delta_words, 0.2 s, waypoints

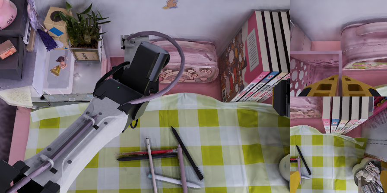R 297 508 218, -4 90 44, 100 3 3, 94. L -22 667 359, -2 71 70, 100 0 2, 2. Camera 813, 0 92 39, 100 0 0

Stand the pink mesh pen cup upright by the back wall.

R right 0 L left 6 down 11 away 35 tipaway 1 close 2
